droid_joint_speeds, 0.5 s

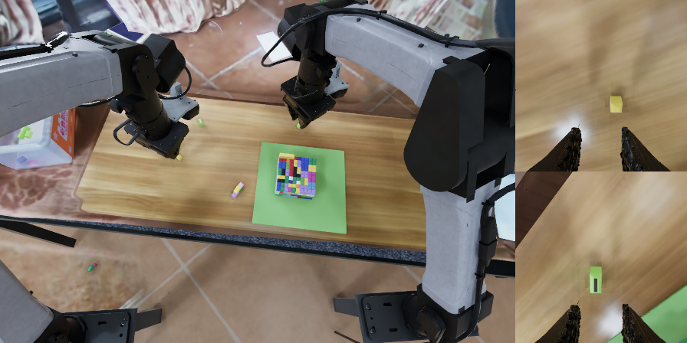R joints 23 133 113 -71 0 79, 411 -136 39, -1 0 -100, -84 -55 1, 29. L joints -24 115 85 -60 0 6, 341 158 41, 0 0 -100, -52 -86 0, 28. Camera 55 -2 550, 41 -5 -91, -6 -100 3

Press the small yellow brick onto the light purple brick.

[0.00, 0.00, 0.01, 0.00, 0.00, 0.00, 0.69, -0.02, 0.04, -0.02, 0.06, 0.00, -0.06, 0.69]
